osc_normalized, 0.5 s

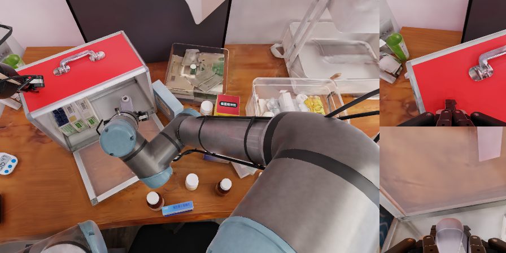R 468 183 62, 62 15 -77, -23 97 0, 38. L 442 383 261, 48 7 -87, 13 -99 -1, 0. Camera 79 -3 753, 45 -3 -89, -3 -100 2

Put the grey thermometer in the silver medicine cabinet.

[0.159, 0.040, -0.051, 0.000, 0.000, 0.000, 1.00, 0.000, 0.000, 0.000, 0.000, 0.000, 0.000, 1.00]
